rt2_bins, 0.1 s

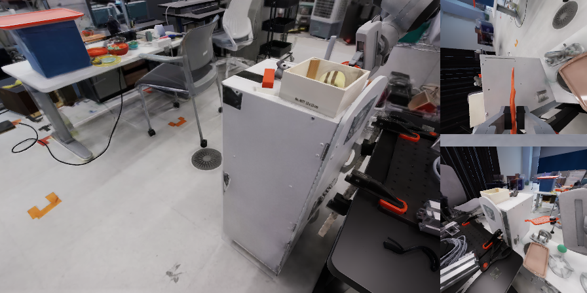R 506 -309 -28, 24 85 -46, -21 -42 -88, 5. Camera 360 537 239, 50 -57 -65, -75 -66 -1

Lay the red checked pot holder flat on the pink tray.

0 126 128 117 123 130 121 255
